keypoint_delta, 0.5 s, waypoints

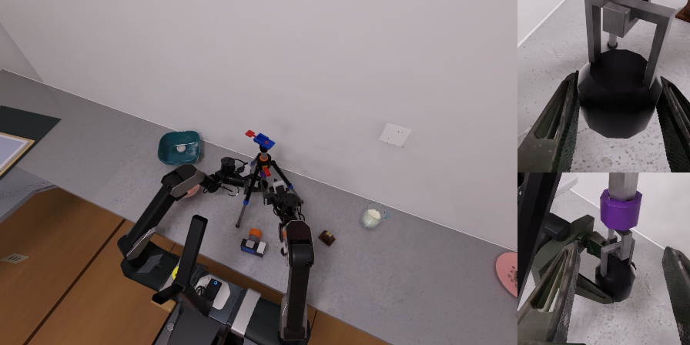R 46 940 623, -36 11 92, 93 0 37, 51. L 22 1038 682, 98 15 -13, -13 -1 -99, 46. Camera 1152, 0 81 59, 100 0 0

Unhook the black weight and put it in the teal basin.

R500500500496500499504500502 L500486500505500545494499456
